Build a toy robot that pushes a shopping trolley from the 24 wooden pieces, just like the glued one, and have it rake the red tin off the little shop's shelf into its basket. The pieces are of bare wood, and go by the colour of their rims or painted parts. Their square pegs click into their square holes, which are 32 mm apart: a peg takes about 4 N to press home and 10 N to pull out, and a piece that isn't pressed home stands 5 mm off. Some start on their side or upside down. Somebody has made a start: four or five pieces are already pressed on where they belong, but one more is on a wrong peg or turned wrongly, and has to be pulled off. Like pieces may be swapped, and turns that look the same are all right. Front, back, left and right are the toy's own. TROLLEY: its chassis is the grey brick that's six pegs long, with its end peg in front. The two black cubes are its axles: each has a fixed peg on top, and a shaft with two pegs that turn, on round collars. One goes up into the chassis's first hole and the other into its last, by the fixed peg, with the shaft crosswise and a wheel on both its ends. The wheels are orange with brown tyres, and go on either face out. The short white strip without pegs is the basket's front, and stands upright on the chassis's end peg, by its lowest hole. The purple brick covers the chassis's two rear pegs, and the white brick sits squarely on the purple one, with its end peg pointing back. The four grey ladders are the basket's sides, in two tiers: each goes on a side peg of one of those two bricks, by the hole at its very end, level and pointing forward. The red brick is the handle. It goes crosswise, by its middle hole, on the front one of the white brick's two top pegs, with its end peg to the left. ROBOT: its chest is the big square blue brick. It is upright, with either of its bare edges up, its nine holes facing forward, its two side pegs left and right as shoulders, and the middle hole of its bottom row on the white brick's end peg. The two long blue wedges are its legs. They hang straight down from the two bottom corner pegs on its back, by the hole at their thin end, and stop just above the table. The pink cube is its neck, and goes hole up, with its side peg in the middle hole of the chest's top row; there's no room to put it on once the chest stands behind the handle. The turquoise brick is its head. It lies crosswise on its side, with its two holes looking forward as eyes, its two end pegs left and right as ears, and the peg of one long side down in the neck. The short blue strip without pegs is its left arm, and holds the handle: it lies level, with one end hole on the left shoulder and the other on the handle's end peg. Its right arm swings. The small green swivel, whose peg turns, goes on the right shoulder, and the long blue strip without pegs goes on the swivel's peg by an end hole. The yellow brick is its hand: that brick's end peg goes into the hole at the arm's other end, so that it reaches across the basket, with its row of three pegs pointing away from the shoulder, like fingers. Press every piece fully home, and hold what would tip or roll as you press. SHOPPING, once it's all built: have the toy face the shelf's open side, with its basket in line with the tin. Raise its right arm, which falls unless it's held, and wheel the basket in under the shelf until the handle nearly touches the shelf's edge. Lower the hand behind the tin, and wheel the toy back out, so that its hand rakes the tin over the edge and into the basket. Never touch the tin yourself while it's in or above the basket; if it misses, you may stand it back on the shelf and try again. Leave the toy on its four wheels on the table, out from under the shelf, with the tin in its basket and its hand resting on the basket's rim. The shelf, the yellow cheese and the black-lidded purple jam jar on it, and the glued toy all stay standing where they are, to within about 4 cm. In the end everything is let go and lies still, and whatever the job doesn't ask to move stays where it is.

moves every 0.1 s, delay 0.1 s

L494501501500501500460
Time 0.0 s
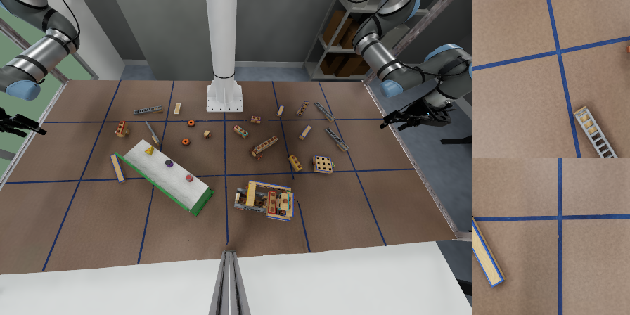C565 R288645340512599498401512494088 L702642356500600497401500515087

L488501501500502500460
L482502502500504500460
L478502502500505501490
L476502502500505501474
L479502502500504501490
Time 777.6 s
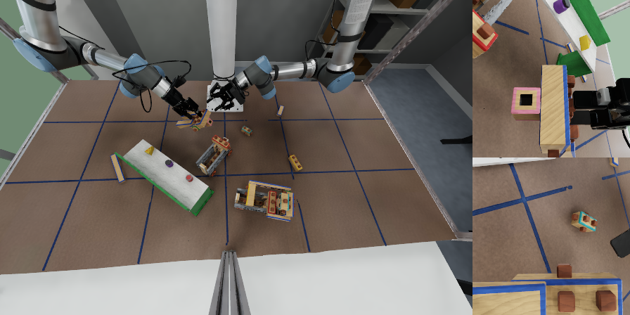C565 R458652376561578486573437473078 L474644387421556476440421514057

L491507489
L491507491
L491507492
L490507493
L491506494
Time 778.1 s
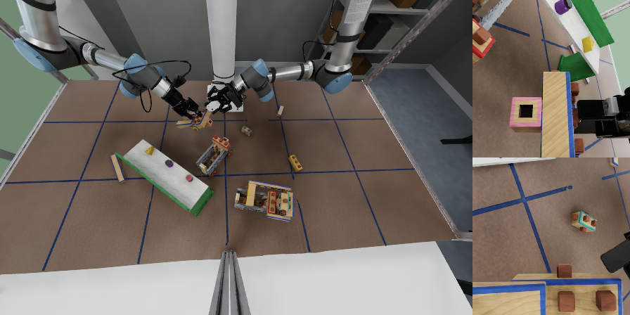C565 R458652376561578486573437473078 L471646384421557476439422515057

L491506494
L493505495
L494504496
L494504497
L494503497
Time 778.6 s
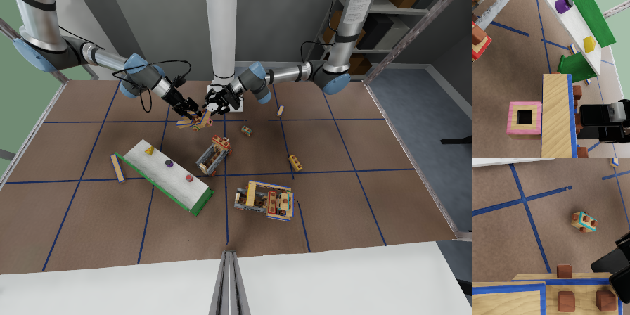C565 R458652376562578486573437473078 L468648383421557476439422515057

L495503497
L495503497
L495503498
L496503498
L496502498
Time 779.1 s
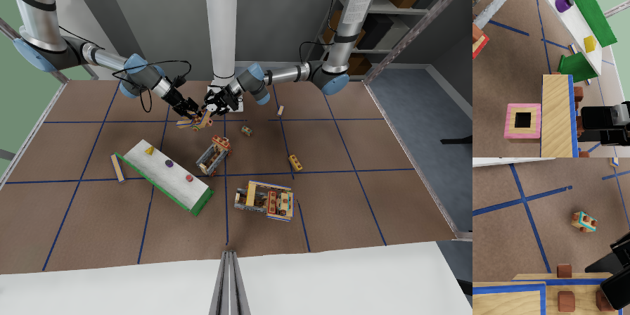C565 R458652376562578486573437473078 L467649382421557476439422515057

L496502498
L497502498
L497502498
L497502499
L496502499
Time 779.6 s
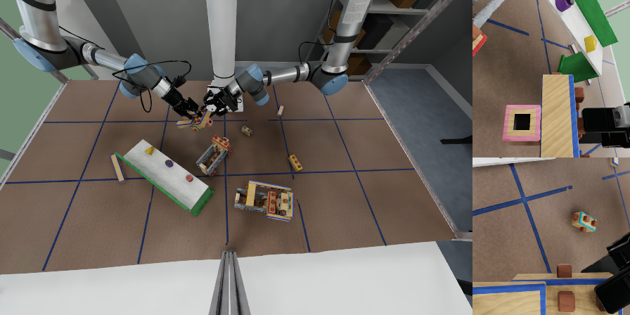C565 R458652376561578486573437473078 L466650382421557476439422515057

L496502499
L496502499
L496502499
L497502499
L497501499
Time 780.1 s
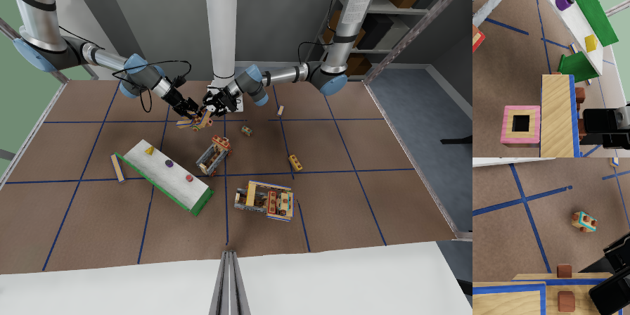C565 R458652376561578486573437473078 L465650382421557476439422515057

L498501499
L499500499500500499460
L499500499500500499460
L500500499500500499460
hold
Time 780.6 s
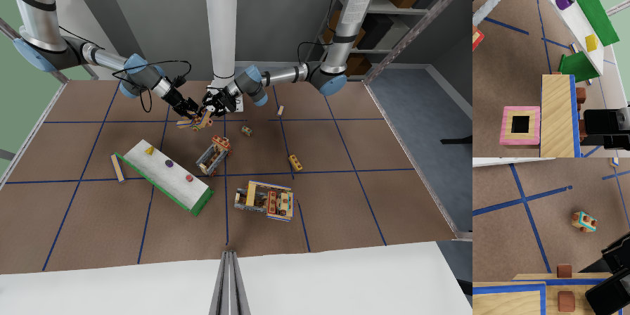C565 R458652376561578486573437473078 L464650382422557476439422515044

L500500499500500500460
L500500499500500500460
L500500499500500500460
hold
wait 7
R501500500499500499514
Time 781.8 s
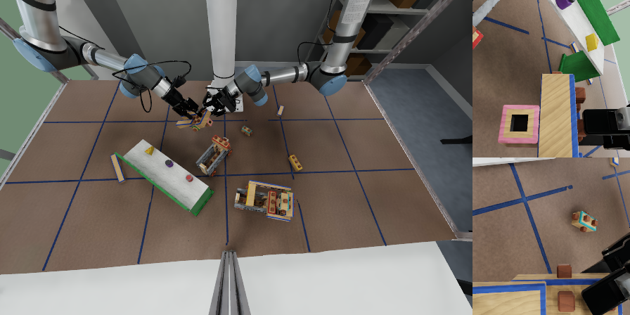C565 R458652376561578486573437473078 L464650382422558476438423515044

R501500500499500499510
R501500500499500499510
R501500500500500500510
R500500501500499500510
hold
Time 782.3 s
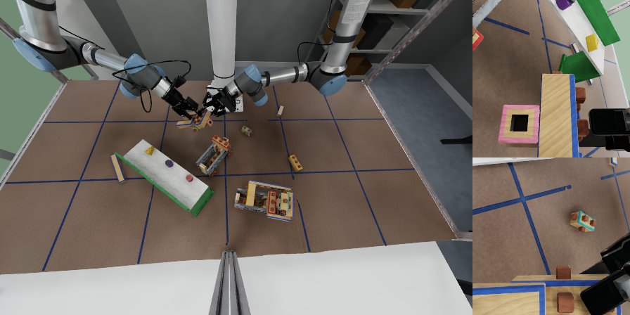C565 R458652376562577486573437473087 L465651381422558476438423515044

hold
hold
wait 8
R497495501
R493491501
R492489502
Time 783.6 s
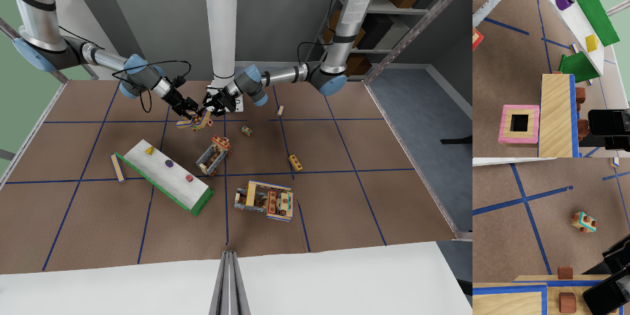C565 R457652376562577486573437474087 L464650381422557476439423515044

R490485503
R488483503
R487481503
R486480503
R489483503
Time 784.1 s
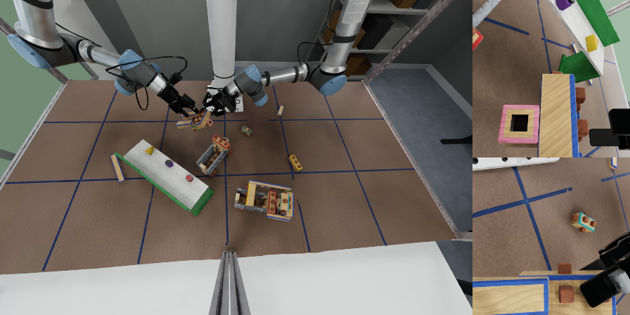C565 R454647377562577486573437474087 L464650381422557476439423515044

R485472504 L510489496
R481460505 L519479492
R481453505 L528468488495505496490
R483450504 L533461486492510493490
R488461503 L530464487489513490490
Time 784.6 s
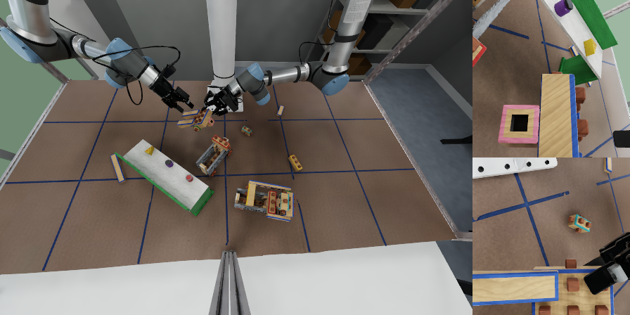C565 R449637378562577486573437474087 L469645379422558476438424517044

R493473502 L526468489488514490490
R496484502 L522474492489514489490
R498492501 L516481494491511492490
R499496501 L515483495491512491490
L514484495490513491490
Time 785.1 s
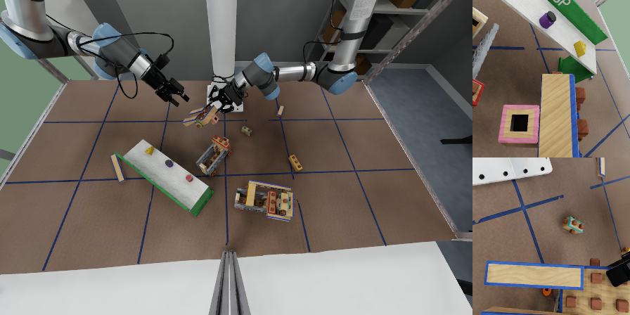C565 R447630378562577486573437474087 L475637376426564480434433534044

L514484495490514491490
R501503500 L515483494489516490490
R501503500 L515482494489517489490
R501503500 L513485494490516490490
R501503500 L514485494489517490490
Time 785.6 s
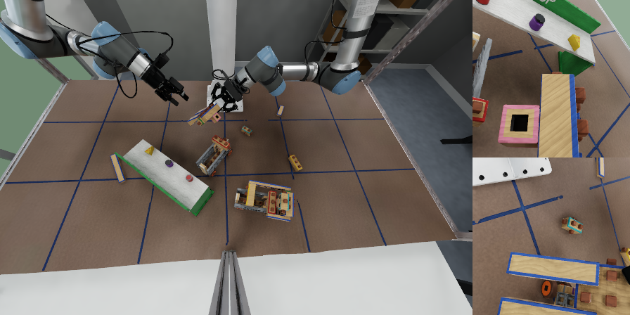C565 R447630379562577486573437474087 L480633375430569484434445552044

R501502500 L515485494489519489490
L513488495491516491490
L514488495490518491490
L515489494490520490490
L516489494489523489490
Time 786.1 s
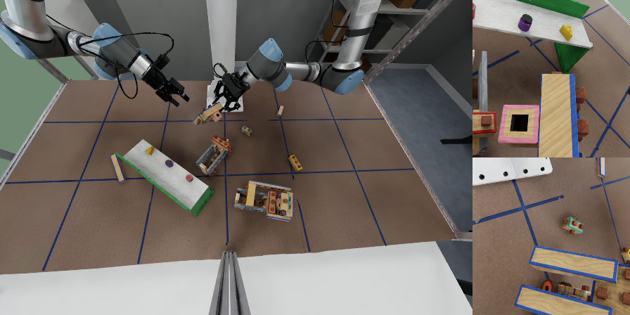C565 R447631379562577486573437474087 L484629373435575488440458568044

L518490493488525489490
L518491493488526489490
L519493493489527489490
L519495493489528490490
L519497493490529490490
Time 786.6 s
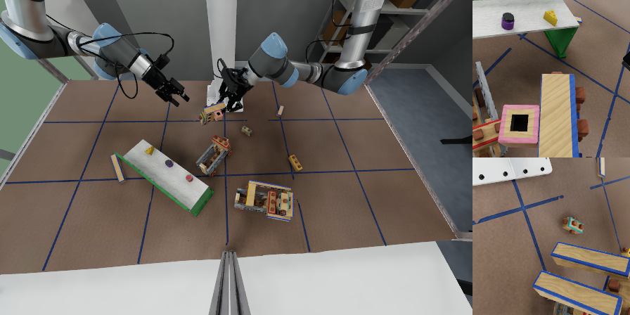C565 R447631379562577486573437474087 L489627371442581495457474586044

L520499492490529491490
L520502492491530492490
L521505491492530493490
L521507491493530493490
L516506493495523495490
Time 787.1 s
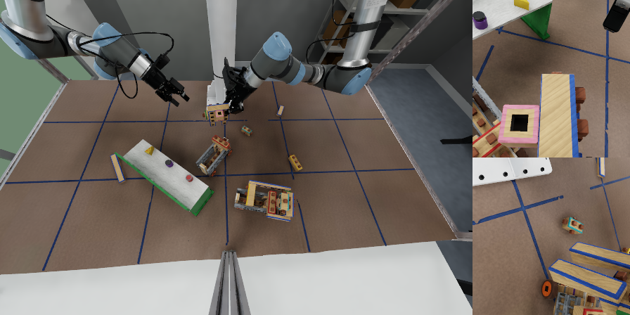C565 R447631379562577486573437474087 L496628368450586505487487598044

L516508493495522496490
L515509494496522497490
L514509494496519498490
L514511494497520498490
L515513494497520499490
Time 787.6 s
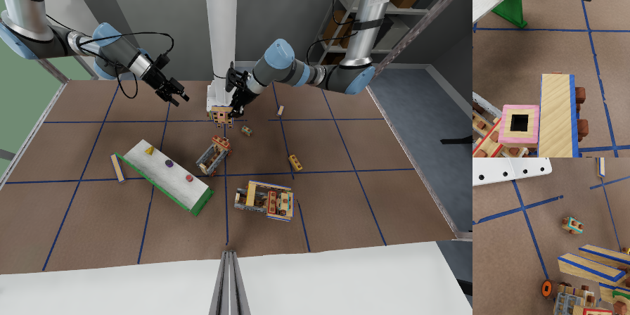C565 R447631379562577486573437474087 L500631366454588510506491599044

L516514493497520499490
L516516493497520500490
L516517493498519500490
L516518493498518501490
L515518494499516501490
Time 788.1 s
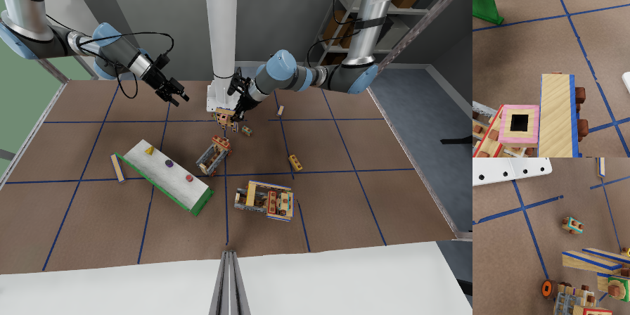C565 R447631379562577486573437474087 L504635364457589517527494596044

L515518494499515501490
L515518494499514502490
L515519494499513502490
L515519494499513502490
L515520494499513502490
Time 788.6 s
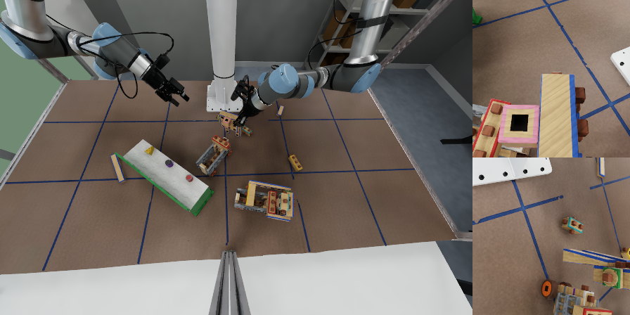C565 R447631379562577486573437474087 L508641363459589522541496591044

L512515495499510502490
L511515495499508502490
L511515495499506502490
L512516495500506501490
L513517495500505501490
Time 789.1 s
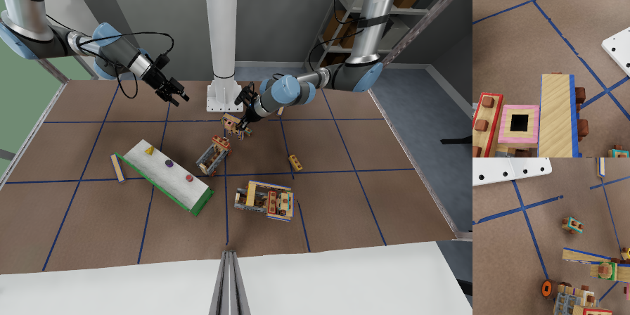C565 R447631379562577486573437474087 L511645361460588525549498587044

L512517495500505501490
L512516495500505501490
L511515495500504501490
L510513496500504501490
L509512496500503501490
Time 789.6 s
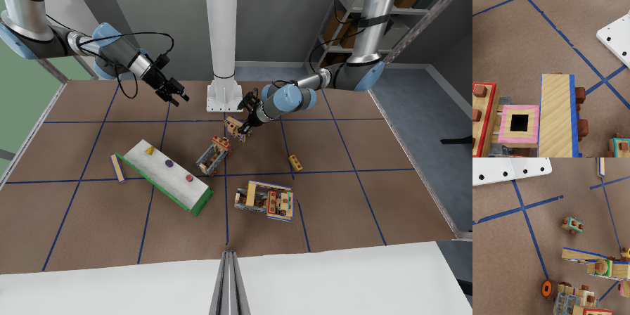C565 R447631379562577486573437474087 L515650360460588527554499584044

L508510497
L508509497
L507508497
L507507497
L506506497
